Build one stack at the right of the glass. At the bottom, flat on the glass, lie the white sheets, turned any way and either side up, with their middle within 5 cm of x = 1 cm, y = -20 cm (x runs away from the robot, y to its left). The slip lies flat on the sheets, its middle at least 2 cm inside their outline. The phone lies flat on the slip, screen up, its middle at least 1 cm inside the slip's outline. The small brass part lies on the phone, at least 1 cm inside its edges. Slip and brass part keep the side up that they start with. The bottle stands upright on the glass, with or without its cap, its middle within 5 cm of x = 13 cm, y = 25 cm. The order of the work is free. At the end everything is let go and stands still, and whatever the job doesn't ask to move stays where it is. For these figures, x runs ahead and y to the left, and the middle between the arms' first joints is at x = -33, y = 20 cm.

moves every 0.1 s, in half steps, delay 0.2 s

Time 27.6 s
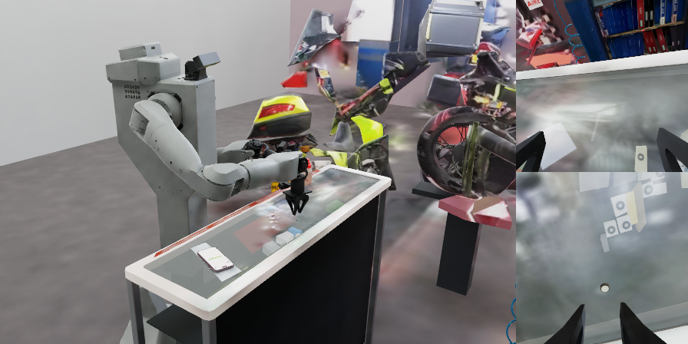C520 R536702672497600500583502555028e462638595 L543672735588536468457529415089e408695802

R510492498
R504498499
hold
hold
hold
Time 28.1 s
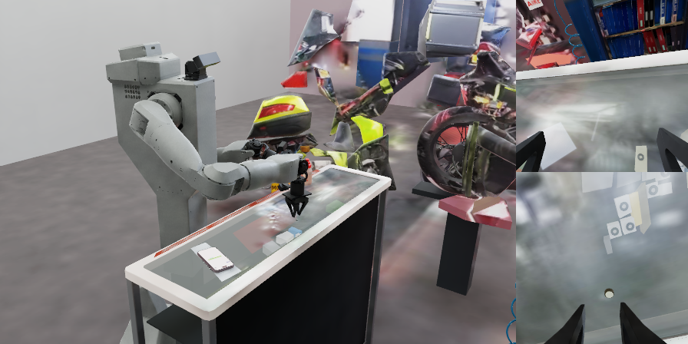C520 R538700671499600500584501554028e463638596 L543672735588536468457529415089e408695802

R508514504
R514528508
R511530507
R500524511
R494522507e503498501
R495520504e502496499
R496510501
